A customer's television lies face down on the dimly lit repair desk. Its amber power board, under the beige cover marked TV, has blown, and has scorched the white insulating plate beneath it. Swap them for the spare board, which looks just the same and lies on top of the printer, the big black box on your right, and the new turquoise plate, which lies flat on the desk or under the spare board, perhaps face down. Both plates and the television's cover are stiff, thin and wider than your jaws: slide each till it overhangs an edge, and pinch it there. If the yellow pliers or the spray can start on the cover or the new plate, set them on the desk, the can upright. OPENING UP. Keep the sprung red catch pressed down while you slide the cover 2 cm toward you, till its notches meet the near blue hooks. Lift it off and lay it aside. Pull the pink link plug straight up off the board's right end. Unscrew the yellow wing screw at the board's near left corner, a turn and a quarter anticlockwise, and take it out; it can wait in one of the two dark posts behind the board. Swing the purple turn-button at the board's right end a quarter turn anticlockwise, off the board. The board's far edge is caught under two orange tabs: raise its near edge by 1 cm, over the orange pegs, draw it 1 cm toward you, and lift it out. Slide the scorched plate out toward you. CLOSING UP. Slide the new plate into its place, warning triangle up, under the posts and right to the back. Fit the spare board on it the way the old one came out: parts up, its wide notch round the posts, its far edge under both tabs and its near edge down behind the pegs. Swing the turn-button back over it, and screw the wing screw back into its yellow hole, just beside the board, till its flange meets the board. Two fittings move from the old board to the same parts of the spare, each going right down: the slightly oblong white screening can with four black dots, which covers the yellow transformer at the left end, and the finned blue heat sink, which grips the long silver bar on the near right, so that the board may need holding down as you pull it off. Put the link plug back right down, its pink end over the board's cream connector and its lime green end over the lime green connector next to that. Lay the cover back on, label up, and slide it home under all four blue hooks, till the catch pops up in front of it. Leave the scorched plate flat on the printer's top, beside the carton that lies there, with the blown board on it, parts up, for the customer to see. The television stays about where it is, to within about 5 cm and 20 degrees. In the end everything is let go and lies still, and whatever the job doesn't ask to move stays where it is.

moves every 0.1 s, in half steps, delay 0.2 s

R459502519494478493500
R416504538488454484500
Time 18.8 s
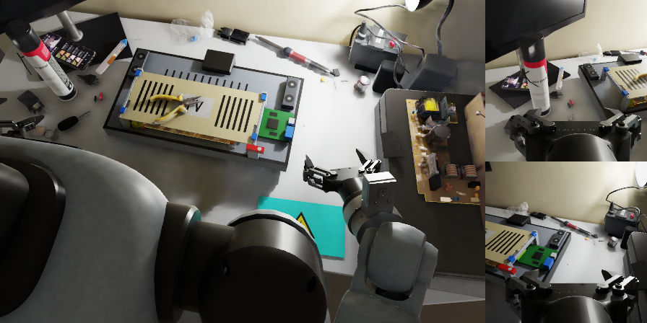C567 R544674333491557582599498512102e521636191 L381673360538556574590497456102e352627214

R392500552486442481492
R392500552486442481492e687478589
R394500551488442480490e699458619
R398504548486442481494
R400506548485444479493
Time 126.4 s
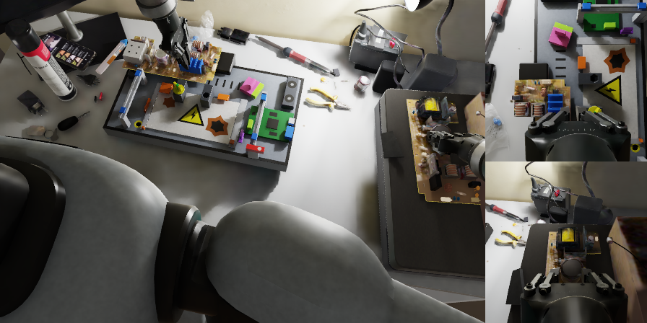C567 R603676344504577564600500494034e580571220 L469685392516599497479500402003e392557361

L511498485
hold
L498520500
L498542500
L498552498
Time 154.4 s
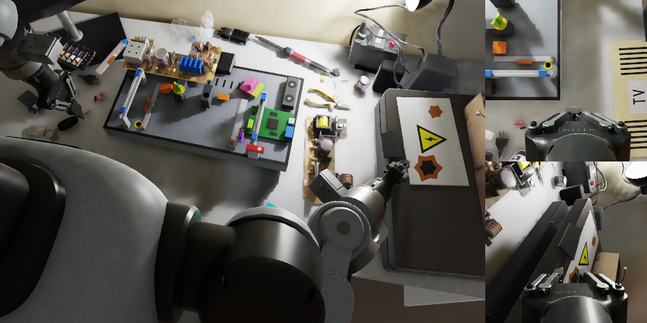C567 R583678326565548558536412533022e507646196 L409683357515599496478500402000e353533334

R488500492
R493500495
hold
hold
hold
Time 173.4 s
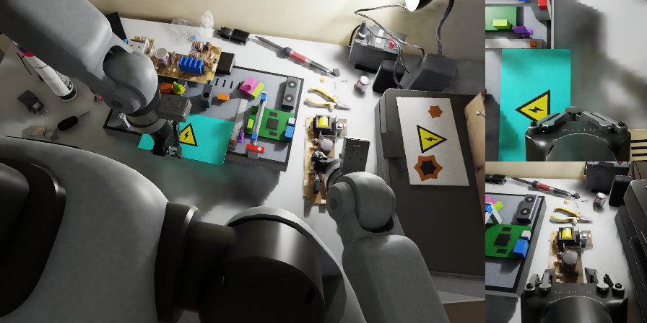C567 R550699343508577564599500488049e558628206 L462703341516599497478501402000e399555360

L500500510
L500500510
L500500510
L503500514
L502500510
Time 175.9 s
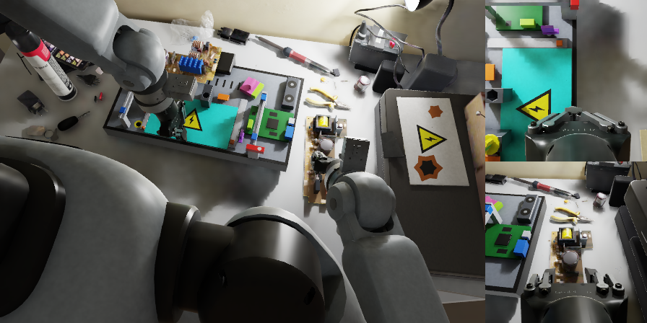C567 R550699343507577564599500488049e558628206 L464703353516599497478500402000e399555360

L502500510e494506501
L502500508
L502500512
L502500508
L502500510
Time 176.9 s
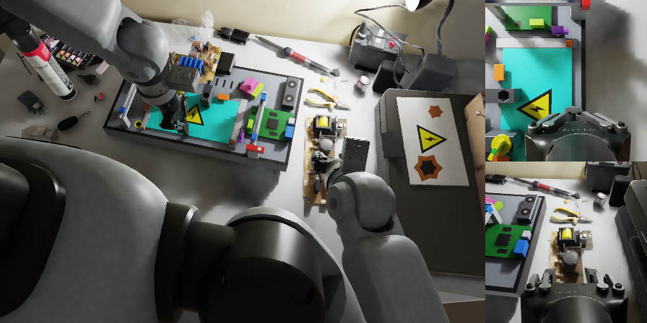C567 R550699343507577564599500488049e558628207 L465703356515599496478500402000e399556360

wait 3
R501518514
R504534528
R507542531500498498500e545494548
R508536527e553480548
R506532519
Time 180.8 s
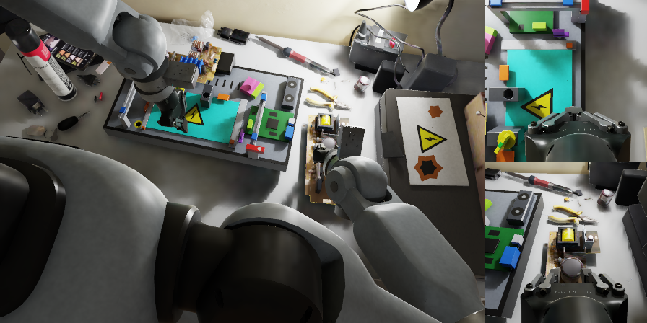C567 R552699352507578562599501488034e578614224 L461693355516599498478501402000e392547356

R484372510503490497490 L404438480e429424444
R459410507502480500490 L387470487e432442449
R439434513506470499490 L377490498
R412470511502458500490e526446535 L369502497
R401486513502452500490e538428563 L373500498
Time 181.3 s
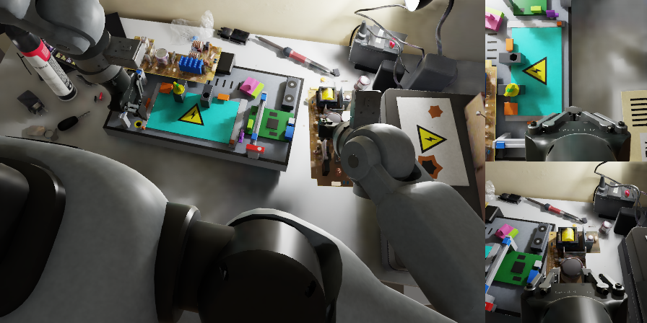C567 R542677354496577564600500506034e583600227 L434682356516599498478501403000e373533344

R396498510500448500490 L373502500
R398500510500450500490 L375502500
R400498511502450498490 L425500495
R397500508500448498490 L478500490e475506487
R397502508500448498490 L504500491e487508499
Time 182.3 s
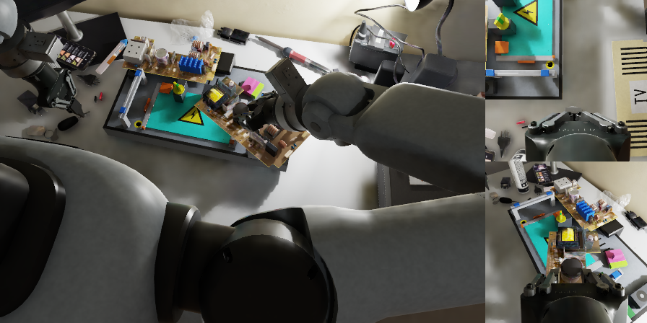C567 R489677357447577536557501582034e585570280 L409682357515599497478500402000e355531334

R397498514502450500490
R401500515502452500490
R417506522502468500490
R437514530502484500490
R455522528500494500490
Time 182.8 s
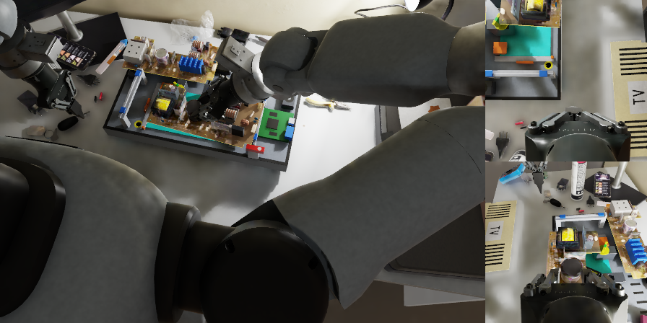C567 R467678359438577516525500597034e574566305 L409682357515599496478500402000e355531334

R465524528
R482532520
R490538512e494536518
R497526505e501526506
R497506503
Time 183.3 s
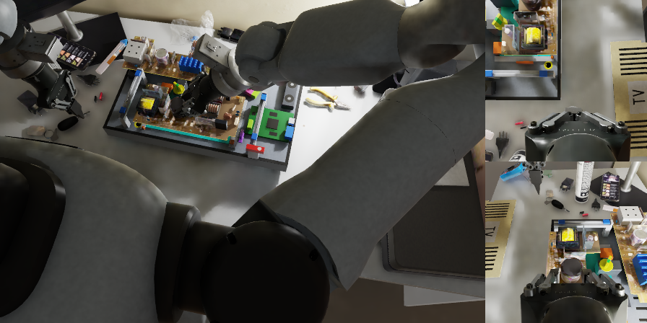C567 R460687363439578514522500597034e567570317 L409682357515599496478500402000e355531334

R497494505
R497494505
R499494504
R499496504
R500496502
hold
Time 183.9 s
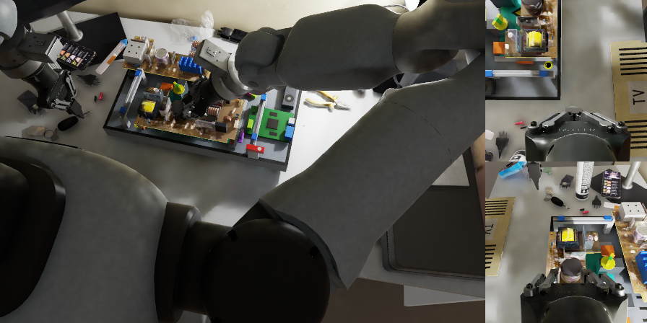C567 R460687364438577514522500597034e567572317 L409682357515599496478500402000e355531334

hold
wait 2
R500504500498500500490
R500510500494500501490
R502516502494500501490
R500512502
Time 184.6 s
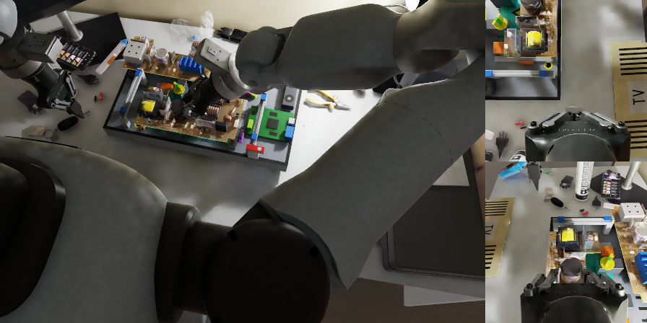C567 R460687364438577513522502597034e567572317 L409682357515599496478500402000e355531334

R502512500496500501490
R502514498492500502490
R502516500492500502490
R500512502
R500512502496500501490
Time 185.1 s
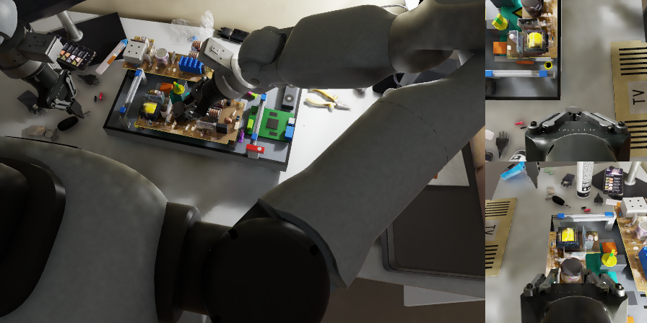C567 R460690364437577509522506597034e566574319 L409682357515599496478500402000e355531334

R500514500
R502516500494502499490
R502516498
R502516498
R500514498
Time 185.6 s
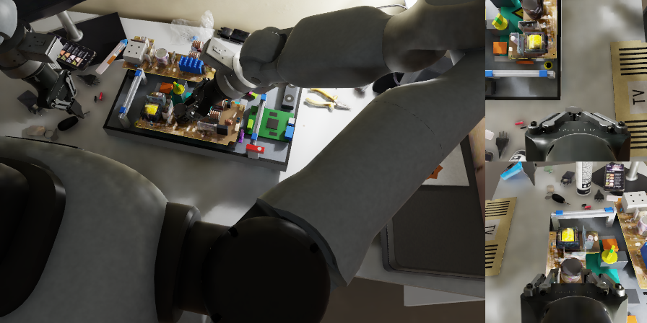C567 R461692364436577507522509597034e565576320 L409682357515599496478500402000e355531334

R500516498
R502518500
R502518500
R502518500
R502518498
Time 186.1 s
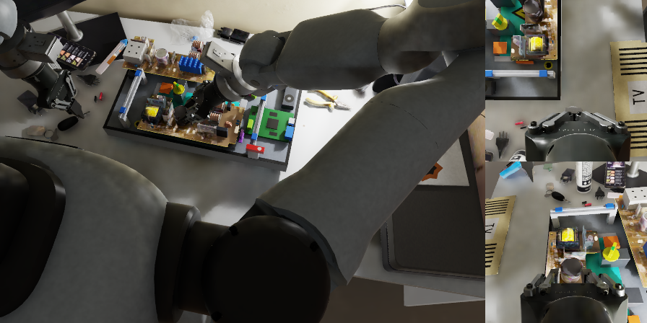C567 R460695365436577507522510597034e565578321 L409682357515599496478500402000e355531334

R503518497
R500500500500500500490
hold
hold
hold
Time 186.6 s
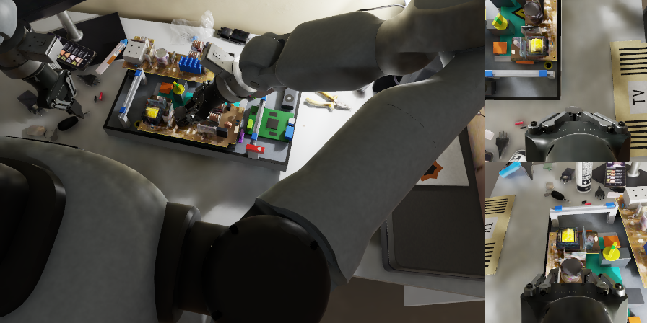C567 R460696365436576507522509597034e564578322 L409682357515599496478500402000e355531334

hold
R501502504
R504502509
R505502513
R505502513
R503502514
R503500514500500498490
R502500510
R501502504
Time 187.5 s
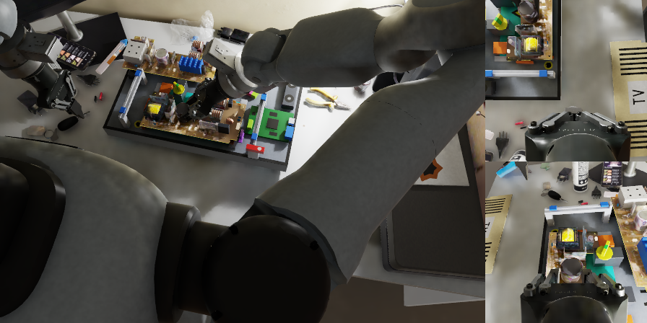C567 R461696368436577507522509597034e564578322 L409682357515599496478500402000e355531334

hold
R500504500502500500490
R500506500506500499490
R500508498506500499490
R501508496506500499490
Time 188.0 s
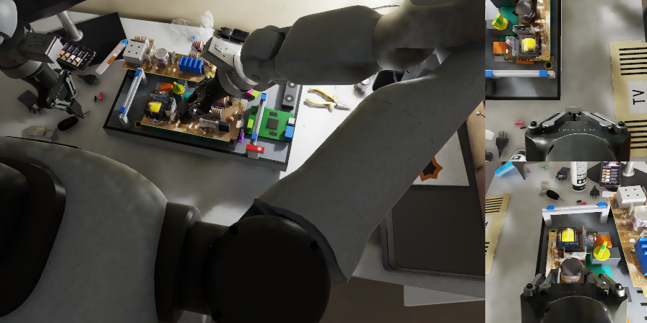C567 R461696369437577509522507597034e563578322 L409682357515599496478500402000e355531334

R502508498506500499490
R502510498506500499490
R502510498505500497490
R501510496505500497490e497496503
R502508498
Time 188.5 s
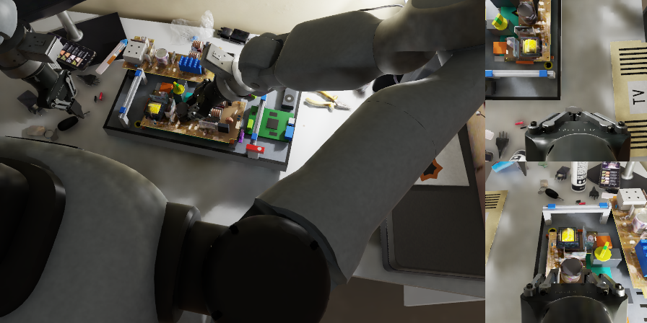C567 R461697368438577513522501597034e564578322 L409682357515599496478500402000e355531334

R502508498
R502506498
R502506498
R502506498
R502506498
R502506498
R502506498
R502506498500500500515
R502506498500500500515
R502506498500500500513
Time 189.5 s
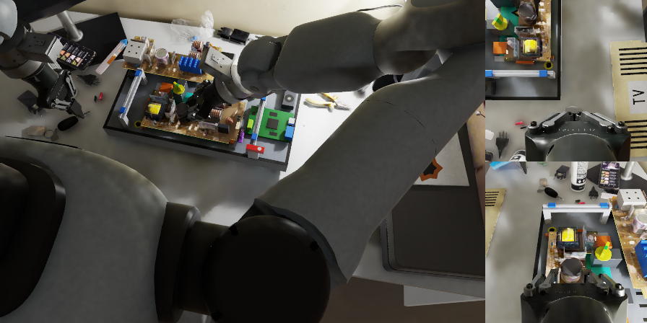C567 R461697368438577514522500597034e564578322 L409682357515599496478500402000e355531334

R503506497500500498505
R504506499
R502502500
hold
hold
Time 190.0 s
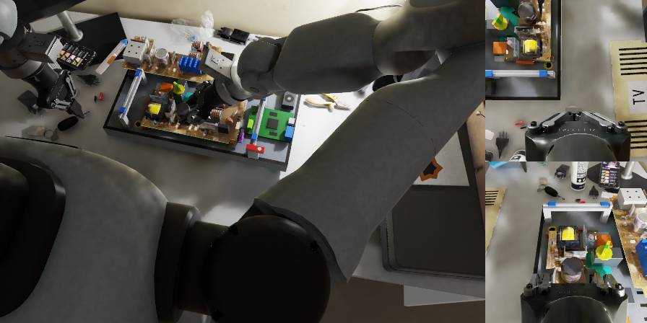C567 R461698368438577514522500597047e564577322 L409682357515599496478500402000e358531336

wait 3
R506486499 L535498519500510502514
R514470497 L567496537503520505507
R516460497 L585496552506526507506
R516460497 L584496550506524507500
R515460495 L585496552505524505500e574514539
R516458497 L585496552505524505500e571518536
R525474491507480492500 L585496553505524505508
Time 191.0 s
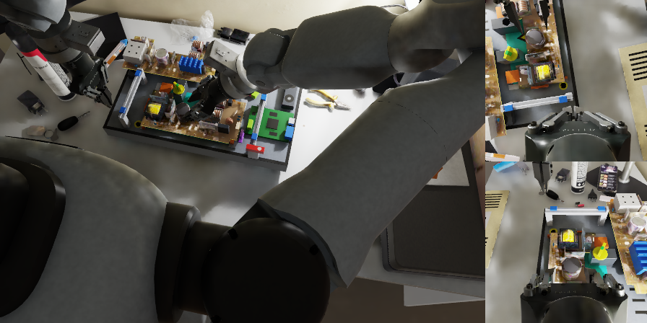C567 R465689367439578514522500598047e566571318 L430681367509600496457500410005e376533345

R534492487513458483500 L585494555506524507508
R541500489514450479493 L585494555506524507509
R539500492513450477493 L587494555505524505505e553538530
R539500492513450477491 L587494553505524505506e542548532
R539498490514450479494e476470511 L589496553505522503500
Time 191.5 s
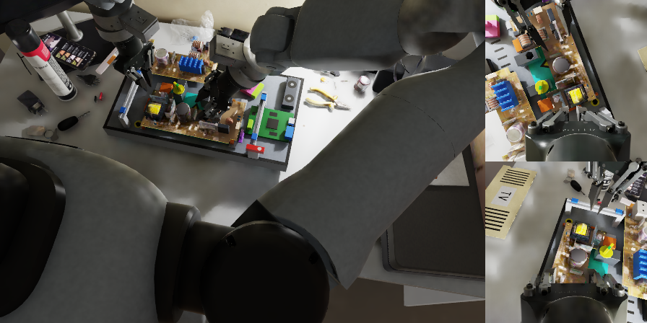C567 R473688363447585502488490599042e564564318 L448680378502600498439500421016e392537351

R541500489516450478493e479474508 L558496535504514501500
R536500488514450479495 L522498516e493526514
R534498485513448477493 Le469528517
R536498486513448477495 L503502497
R536498484514448479493 L504500499
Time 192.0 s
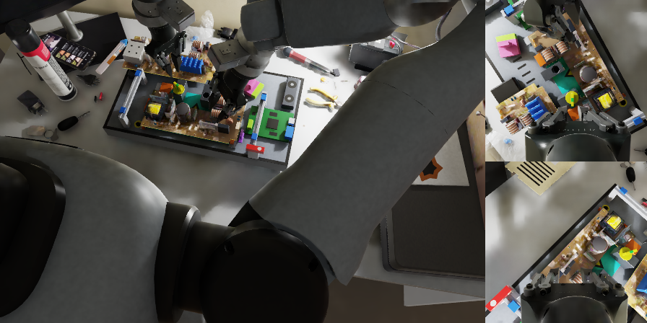C567 R484688360467594494443485581033e557556321 L459680384500600500432501427019e398544355

R537500482512450479495
R537500480511450477493 Le478522511
R537500482513448477495 Le474526512
R535500480513448477493e484480499
R534500478512448479495e487484499
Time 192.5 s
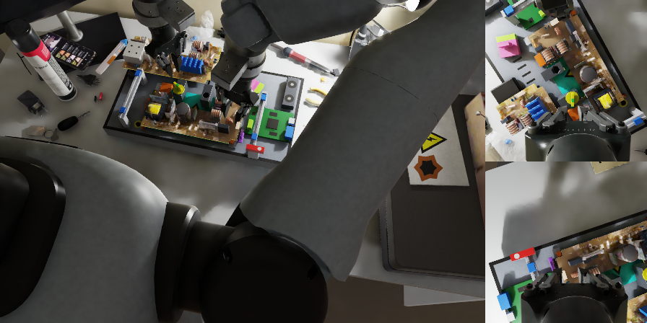C567 R494688357490599496410493544023e550548323 L459680384501600500432501427019e395547357

R515500485506470489500
R502498491500492498500
hold
hold
hold
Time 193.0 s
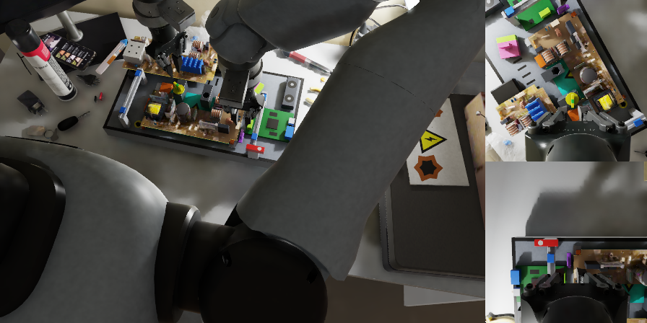C567 R499689354500600500402500522019e547545323 L460680384501600500432501427019e393549358

hold
hold
R500516500 L500522498500504500500
R500528500 L499540496500508500500
R502532498 L498546492498508500500
R500520498 L501524496e492530512
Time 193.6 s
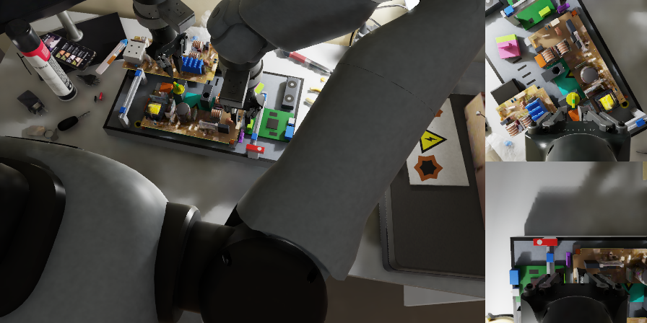C567 R499692355500600500403500523019e547547324 L459685384501600500430501429019e393551359

R500520498 L500512500e486528511
R500522500 L502508500
R500524498 L502510498
R500520500e508522507 L502508500
R500516498e509522504 L502508502
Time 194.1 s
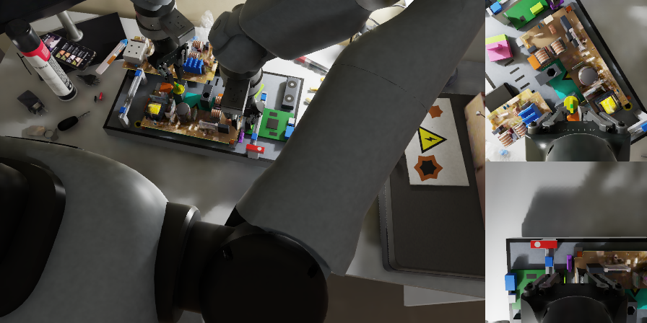C567 R499697355500600500403500523019e547550326 L459688383501600500429500430019e392557361

R498508498 L500504502e491516506
L500506500e489520506
L502510498
L502514498
L502510502
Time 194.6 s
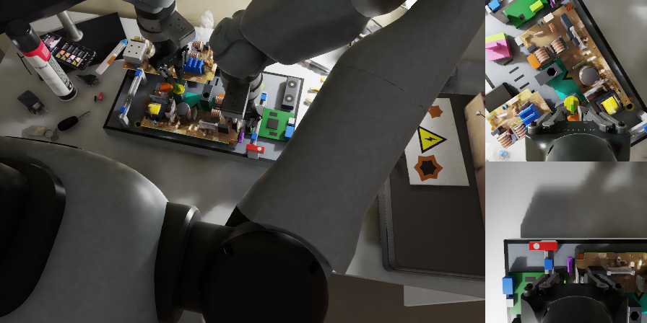C567 R499698354500600500403500523019e548553327 L459690383501600500429500430019e391559361

L500506500
hold
hold
hold
R500500500502500500481 L502502500500502502480
R500500500502500500481 L502502500500502502480
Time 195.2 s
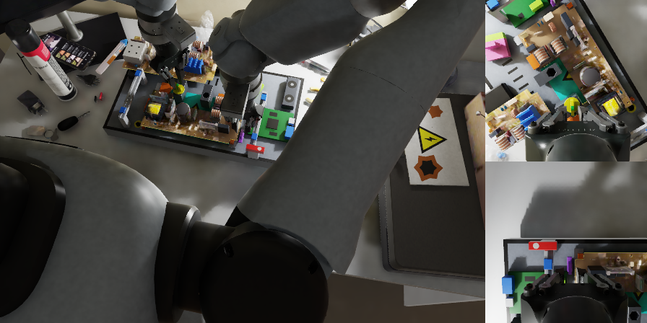C567 R499698355500600500403500523015e548553327 L459691384501600500429500430015e391560362

R500500498500500500489 L502500500500500500488
hold
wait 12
L500484500
L500466500
L500456502
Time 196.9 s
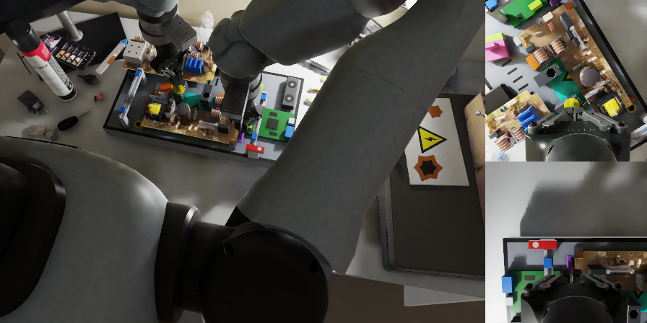C567 R499698355500600501403500523005e548553327 L459691383500600500428500430004e391559361

L500456500
L493454495500492500496
L488450492500484500496e469478488
L471468480500458500496e453488490
L458490464500436500496
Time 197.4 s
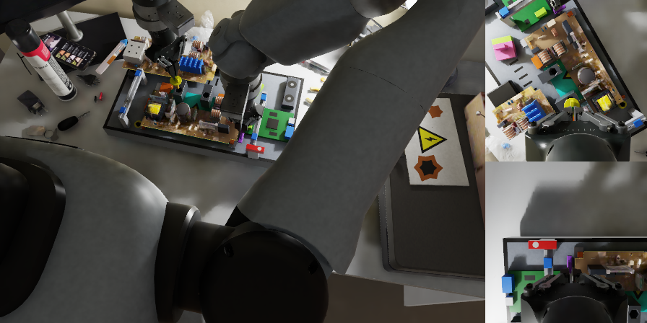C567 R499698355500600501403500523005e548553327 L458679383500600500433500426004e388552359

L446502456500428500496
L447502454500428500496
L435498465503426503496e551384442
L427500464503420505496e534408448
L427500462501418506496e507438458
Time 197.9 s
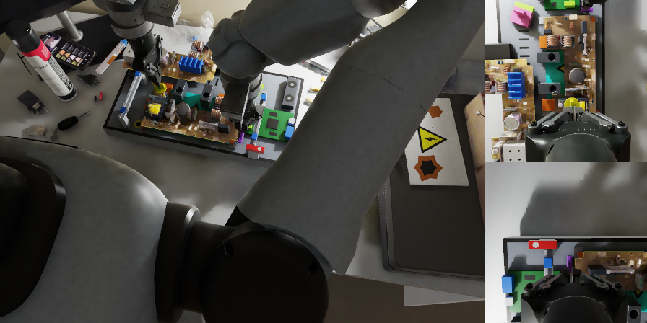C567 R499698355500600501403500523005e548553327 L448677374503600499488500401004e383542353

L430500460501422504496
L443504465500438502496
L456506468500450502496e509468474
L478508482500472502496e533472481
L489508496500494502496
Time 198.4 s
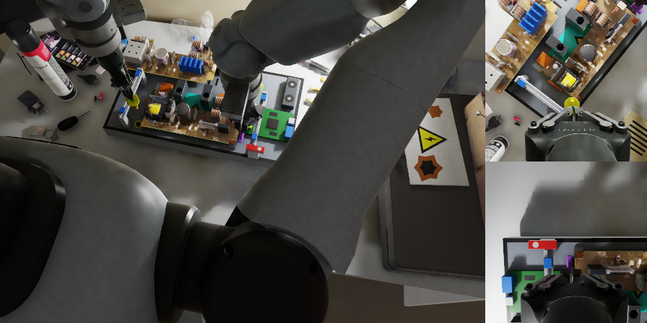C567 R499698355500600501403500523005e548553327 L434678365501600501552500414004e385531346

L496530501
L498552502e524528526
L496562501e527536531
L497560503
L497534503
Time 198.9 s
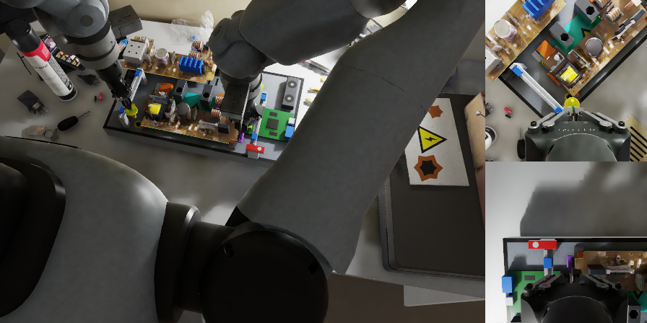C567 R499698355500600501403500523005e548553327 L433687364501600500553500415004e389532347

L498510502
L499500504
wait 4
L498504502
L499508504
L497510505
L498512502
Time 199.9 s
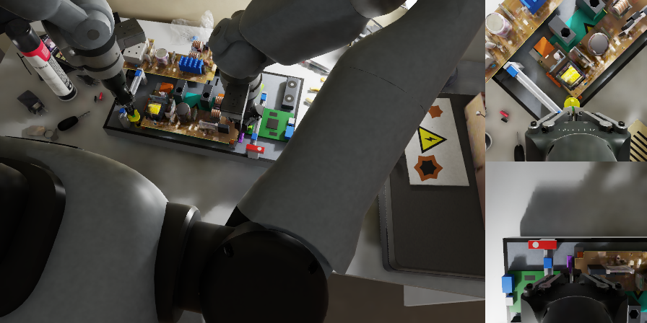C567 R499698355500600501403500523005e548553327 L432692365500600501553500415004e392536350

L500514500
L500514498
L500512500
L500512500e492516510
L500512500e490516510
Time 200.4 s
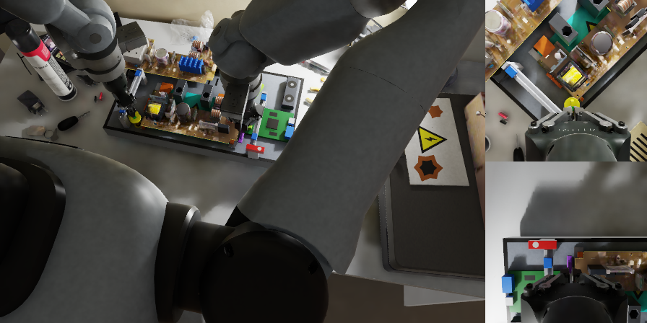C567 R499698355500600501403500523005e548553327 L432694365500600501553500415004e392538352

L500510500
L502508500
L502508500
L500500500
hold
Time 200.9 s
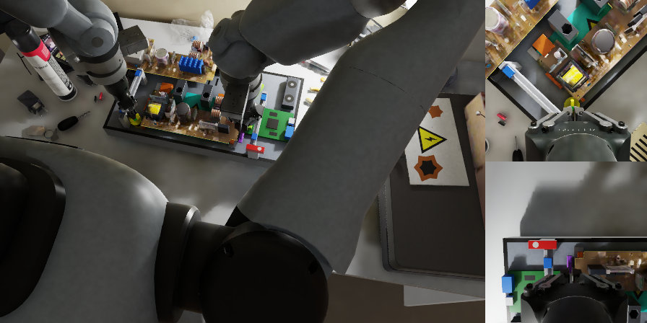C567 R499698355500600501403500523005e548553327 L432696365500600501553501415004e391540353

L500498500
hold
L500498500
L500496498
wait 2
L500502500
L500504500
L500506500
L500508500
L500508500
L500500500
hold
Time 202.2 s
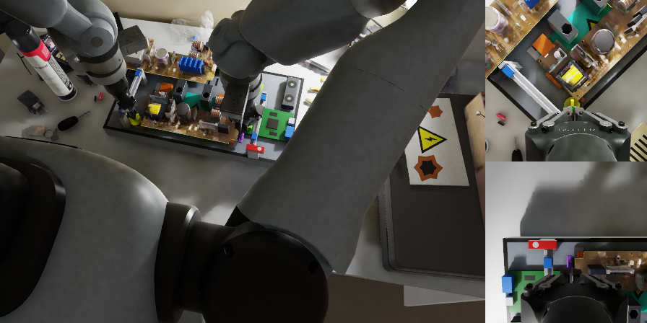C567 R499698355500600501403500523005e548553327 L432696365500600501553501415004e391541353

L500498500
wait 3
L502506498500500500506
L502510498
L502508498
L500506500500546500500
L500502500500590500500
L500502498500604502500
L500502498500604502500
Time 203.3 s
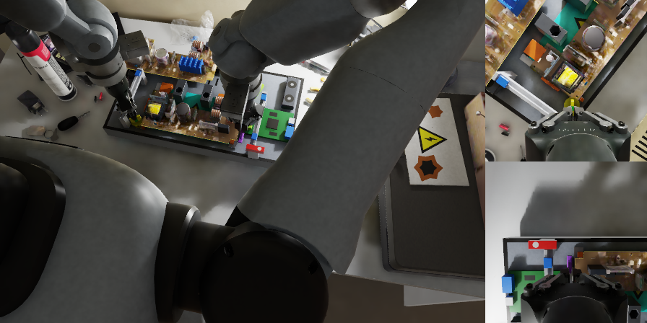C567 R499698355500600501403500523005e548553327 L433697365501600501513501401004e392541353

L500502500500604500500e500502502
L500502500500604500500e485508505
L500502500500604500500
L500502500500604502500
L500502500500604502500e491506504
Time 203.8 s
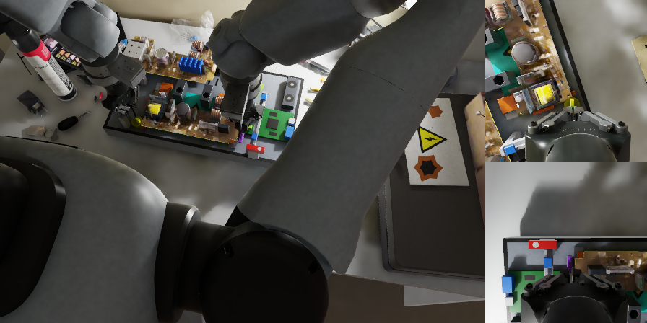C567 R499698355500600501403500523005e548553327 L433698365501600500425501434004e394540353

L500502500500604500500e463516510
L500502500500602498500
L500502500500604500500
L500502500500606502500e471514508
L500502500500604502500e448526513
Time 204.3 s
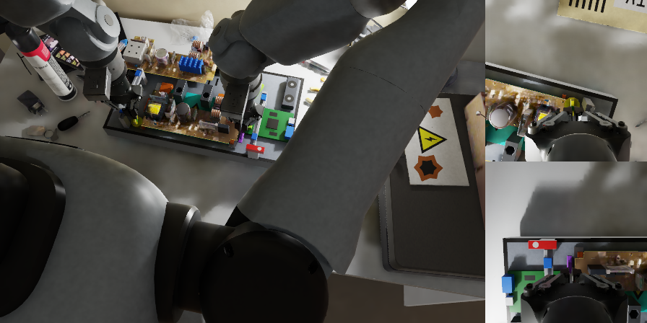C567 R499698355500600501403500523005e548553327 L433698364500600500404501526004e393541353

L500502500500602498500
L500502500500604500500
L500502500500602500500e480510504
L500502500500604500500e484508503
L500502500500604500500
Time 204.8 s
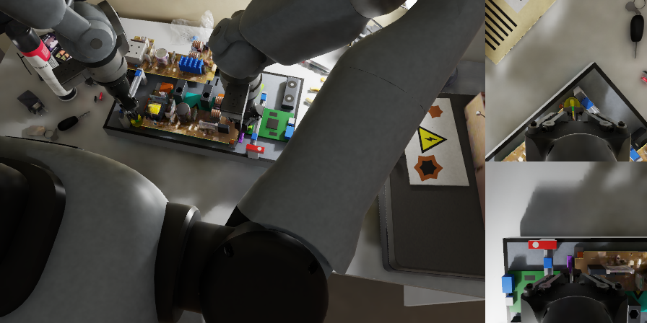C567 R499698355500600501403500523005e548553327 L433698364500600500468500595004e389542354

L500502500500606500500
L500498500500560500500
L500496500500514500500e480506502
L500496500e474512503
hold
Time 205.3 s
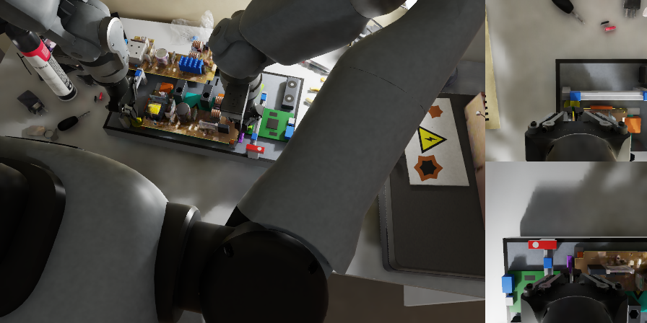C567 R499698355500600501403500523005e548553327 L432698364500600500522500597004e389541354

hold
hold
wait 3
R500500498500544500496 L502498500500500500514
R500500498500590500496 L502498500500500500512
R500500498498604500496 L500504502500500500509
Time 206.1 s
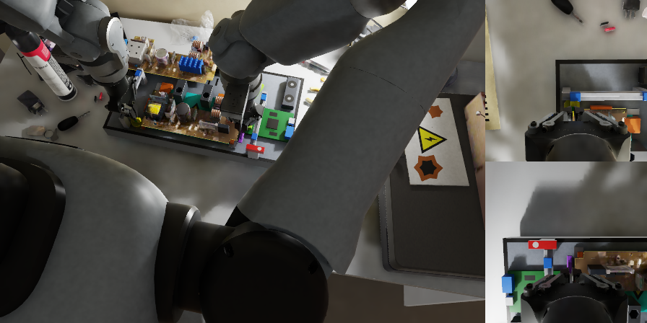C567 R499698355500600501410500544005e550555326 L432697364500600500523500597011e387542354

R500500498498604500496 L500506500
R498500500500584500496 L500498500e490506502
R498500500500560500496e530532489 L500490502e487500499
R498500500500544502496e521522492 L502486500
R498502500500540502496 L502486500
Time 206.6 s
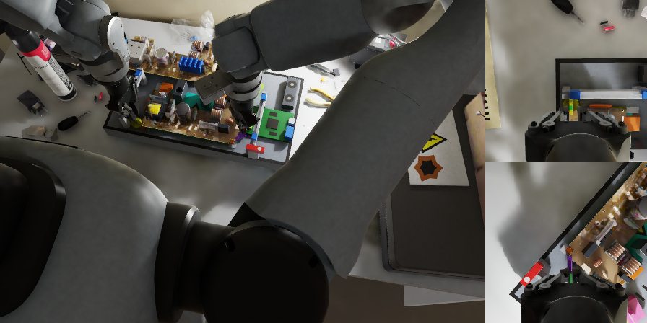C567 R499698354501600500461500592005e556560324 L432697364500600500522500597016e386542354

R498502500500536500496 L500488500
R498500500500564500496 L500490500
R498500500500594500496e450444517 L500488500
R500500502502562498496e443440520 L500492500
R500502502502530498496e450454517 L500498500500454500500
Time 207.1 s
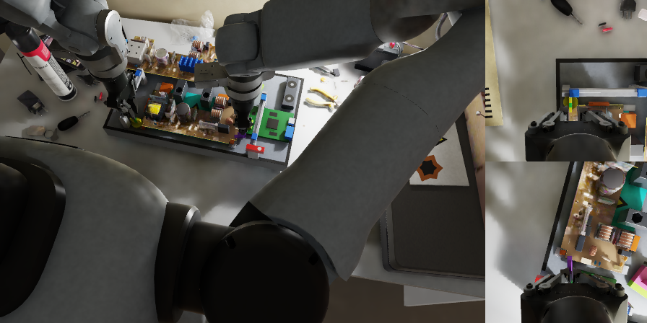C567 R499698354500600499516501599005e556560324 L433693364500600500523500597016e383541353

L500500500500410500500
R498500502500498500514 L500502498498396500495e487512505
R498500502500498500514e465472509 L502502498498396500495e513496501
R500502502500498500512e453464512 L497500505502394502500
R510500508 L495500505503390503500
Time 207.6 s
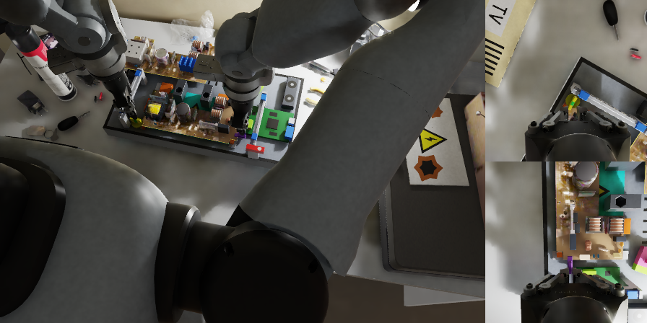C567 R497698354499600499523501597015e548553327 L434693363501600499446502584012e380543353

R505500503 L496500501500390502500
Re457470509 L498502502500392502500
Re447464511 L497502505500394502500e473526510
R507498505 L499500504500396500500e461534510
L500502502500396498500
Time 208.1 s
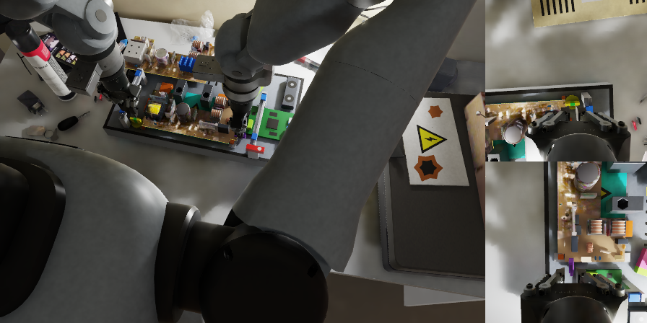C567 R498698354500600499522501598017e542549328 L434693364500600500400500509011e379545354

L500502502500396500500
Re468480505 L500502500500396500500
Re468482505 L500500502500396500500
L500500502500394500509
L502500502500394500509
